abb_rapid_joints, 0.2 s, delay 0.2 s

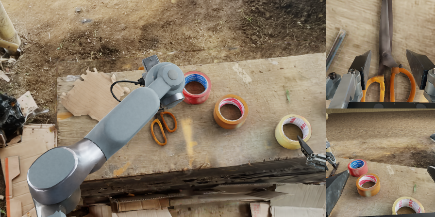R joints -101 62 71 135 41 -34 -23, 417 -322 275, 92 26 -28, 27 -96 -1, 101. L joints -12 -78 60 -58 -146 23 -71, 646 45 33, 25 7 -96, 28 -96 0, 47. Camera 112 93 1192, 41 -6 -91, -14 -99 0
T_ROB_R: MoveAbsJ [-100.5,62.0,70.6,135.1,41.2,-33.6,-23.2], vmax, fine, tool0;
T_ROB_R: g_MoveTo 101.4;
T_ROB_L: MoveAbsJ [-12.2,-77.6,59.5,-57.6,-146.4,22.7,-70.8], vmax, fine, tool0;
T_ROB_L: g_MoveTo 46.9;

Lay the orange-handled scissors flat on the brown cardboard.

T_ROB_L: MoveAbsJ [-11.3,-77.5,60.1,-57.5,-145.7,22.1,-70.1], vmax, fine, tool0;
T_ROB_L: g_MoveTo 46.4;
